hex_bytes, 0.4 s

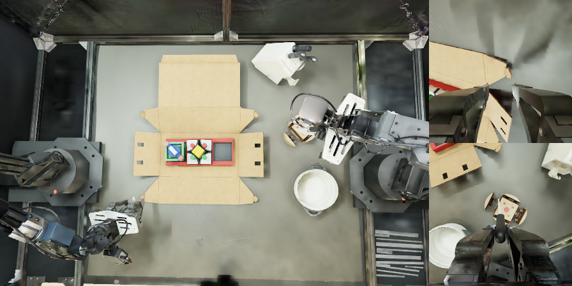R 242 693 103, -19 97 16, 39 -7 92, 13. L -247 807 -84, 32 87 36, -94 35 -1, 27. Camera 860, -3 99 10, 100 3 0

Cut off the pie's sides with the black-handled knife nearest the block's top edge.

7B084E7ED8F581D48AFFF800800800800800800920
